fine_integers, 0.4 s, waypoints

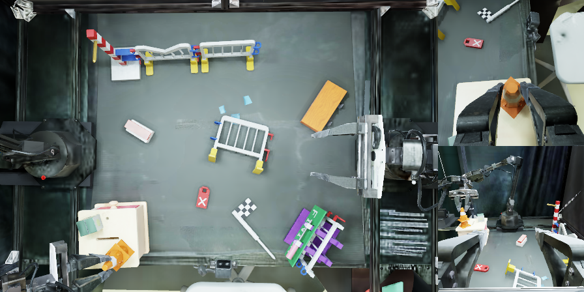R 2 -177 304, 2 100 3, 100 -2 -2, 63. L -248 259 203, 5 -77 -64, -100 -5 -2, 18. Camera 8 -8 853, 2 3 -100, 0 -100 -3
247,-17712,30437,-12041,-11662,-12255,6300,-24792,25914,20255,17447,-16706,8366,1822

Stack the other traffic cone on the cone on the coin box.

245,-17702,30502,-12033,-11649,-12256,6300,-24793,26114,18855,17363,-16786,8410,0
